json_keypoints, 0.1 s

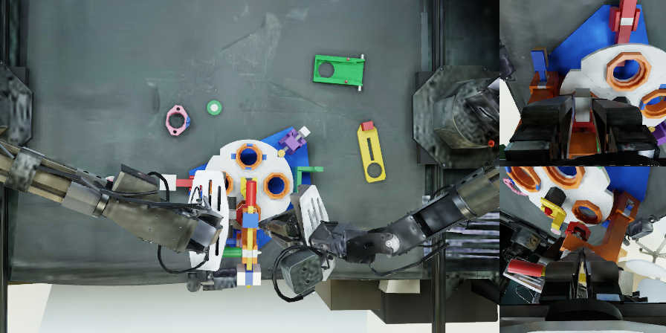R -200 -64 142, 1 77 -64, -88 -29 -38, 0. L -184 -3 111, 1 -26 -97, 100 -3 2, 13. Camera -122 0 852, 3 -6 -100, 0 -100 6
{"right": {"points": [-201.3, -156.6, 218.1, -190.8, -61.1, 145.6, -208.4, -67.0, 138.0]}, "left": {"points": [-184.7, 28.4, 226.4, -167.1, -3.4, 110.8, -200.2, -2.3, 110.3]}}

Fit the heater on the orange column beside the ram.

{"right": {"points": [-201.4, -156.6, 218.2, -190.8, -61.2, 145.5, -208.4, -67.0, 138.0]}, "left": {"points": [-184.6, 21.7, 226.5, -173.5, -10.2, 110.9, -193.5, -9.6, 110.6]}}
